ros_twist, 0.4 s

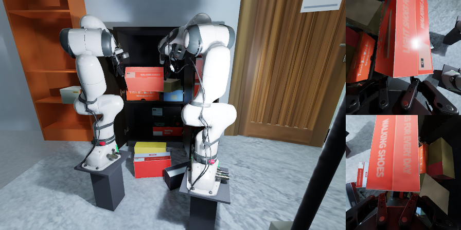R 510 83 784, 32 48 -82, 81 31 50, 57. L 404 375 778, 20 -30 -93, -93 -35 -9, 57. Camera -730 -333 921, 91 26 -33, 27 -96 1

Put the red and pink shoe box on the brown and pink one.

right_twist: {linear: {x: 0.104, y: 0.035, z: 0.142}, angular: {x: 0.20, y: -0.39, z: 0.06}}
right_gripper: {position: 0.056}
left_twist: {linear: {x: 0.099, y: 0.026, z: 0.145}, angular: {x: 0.15, y: -0.42, z: 0.03}}
left_gripper: {position: 0.057}
